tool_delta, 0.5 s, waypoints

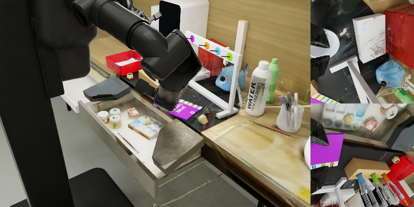R 27 676 1154, -2 49 87, 51 -74 43, 40. L 40 614 1518, 60 73 -31, 7 -44 -89, 16. Camera 737, -1 52 85, 100 1 0

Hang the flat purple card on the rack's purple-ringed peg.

R513470494467487478485 L500500500500500500499
